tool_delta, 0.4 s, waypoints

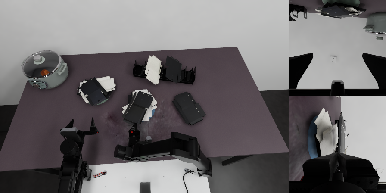R -59 877 333, 5 20 98, 0 -98 20, 1. L -334 803 329, -3 14 99, -100 9 -4, 106. Camera 986, 0 86 51, 100 1 0

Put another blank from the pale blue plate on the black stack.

R360563526511528496499 L500500500
